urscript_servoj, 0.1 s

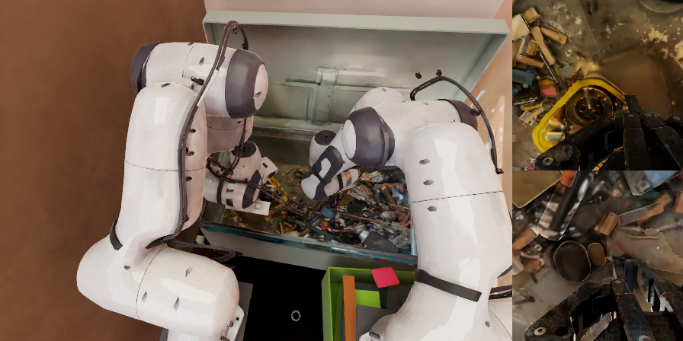R joints 16 69 4 -102 -23 170 6, 510 -17 13, -1 0 -100, -52 86 0, 20. L joints -4 48 0 -143 1 191 -8, 383 198 97, 0 0 -100, 0 100 0, 0. Camera -51 20 1076, 49 18 -85, 19 -98 -9
servoj([0.2729, 1.2030, 0.0647, -1.7730, -0.3981, 2.9615, 0.1108]) # right
rq_move(196) # right
servoj([-0.0775, 0.8408, -0.0054, -2.4995, 0.0168, 3.3416, -0.1310]) # left
rq_move(255) # left

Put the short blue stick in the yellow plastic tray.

servoj([0.2733, 1.2026, 0.0639, -1.7735, -0.3981, 2.9629, 0.1108]) # right
rq_move(255) # right
servoj([-0.0780, 0.8591, -0.0052, -2.4890, 0.0164, 3.3505, -0.1308]) # left
